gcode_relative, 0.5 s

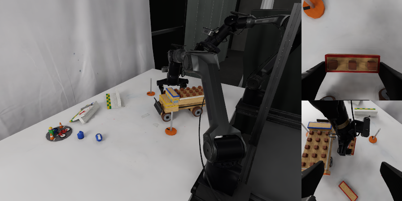R 276 -199 253, 47 54 -70, 77 -64 2, 100. L 368 -92 69, 17 -20 -96, -75 -66 1, 95. Camera -47 715 497, 50 -73 -47, -83 -56 0

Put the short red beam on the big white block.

T1 G91 G1 X0.0 Y0.0 Z0.0 A0.0 B0.0 C0.0 S99.8
T2 G91 G1 X-48.2 Y36.0 Z84.1 A-1.7 B-0.5 C7.5 S54.3
